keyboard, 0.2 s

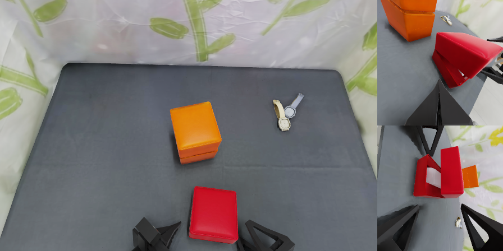R 132 495 -60, -56 38 74, 6 -87 49, 89. L -24 525 -45, 67 49 56, 74 -33 -59, 0. Base. Camera 552, 0 92 39, 100 -1 0

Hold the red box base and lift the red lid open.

R> a1 r1 L> a2 s1
